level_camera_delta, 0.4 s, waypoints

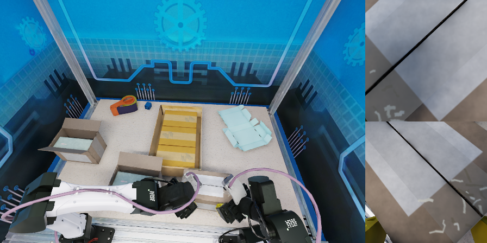R 167 671 199, -40 78 47, 77 1 64, 76. L 16 697 220, 45 81 37, 61 2 -79, 75. Camera 818, 0 76 65, 100 0 0

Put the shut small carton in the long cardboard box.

R487431509502492509498 L528399501499504487498
